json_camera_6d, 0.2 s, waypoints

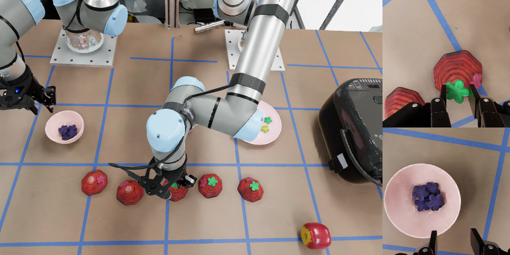R -467 -56 778, -7 49 87, -98 14 -16, 43. L -49 165 750, 0 53 85, -88 -41 26, 30. Camera 802, 7 -49 -87
{"right": {"position": [-0.467, -0.056, 0.778], "rotation": [0.200, 0.860, -0.469, -0.977, 0.140, -0.161], "gripper": 0.043}, "left": {"position": [-0.049, 0.165, 0.750], "rotation": [-0.483, 0.743, -0.464, -0.876, -0.407, 0.260], "gripper": 0.030}}

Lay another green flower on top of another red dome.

{"right": {"position": [-0.467, -0.056, 0.778], "rotation": [0.200, 0.860, -0.470, -0.977, 0.140, -0.160], "gripper": 0.044}, "left": {"position": [-0.050, 0.168, 0.752], "rotation": [-0.483, 0.740, -0.469, -0.876, -0.401, 0.269], "gripper": 0.000}}
